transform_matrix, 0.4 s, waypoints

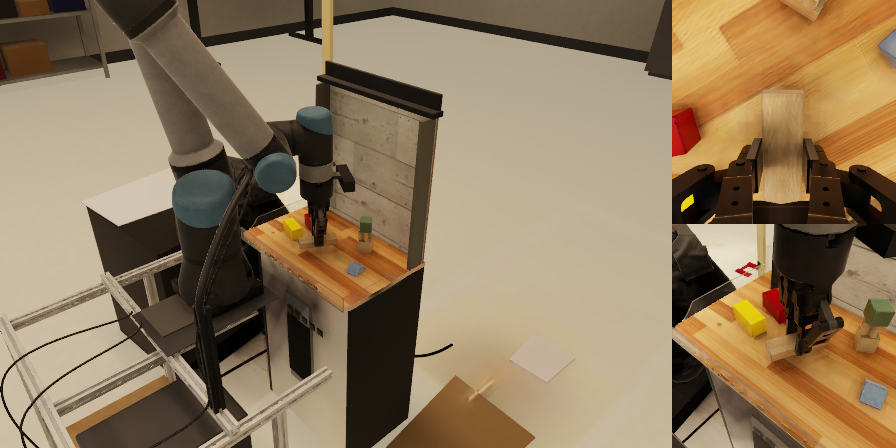R 270 0 45, 0 0 -100, -50 -87 0, 26. Camera -397 -818 713, 57 64 -52, 75 -66 0
matrix: 0.866 -0.500 0.000 0.270 -0.500 -0.866 -0.002 0.000 0.001 0.002 -1.000 0.045; gripper: 0.026

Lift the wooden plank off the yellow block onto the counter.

matrix: 0.866 -0.501 -0.002 0.269 -0.501 -0.866 -0.002 0.000 -0.001 0.002 -1.000 0.032; gripper: 0.000
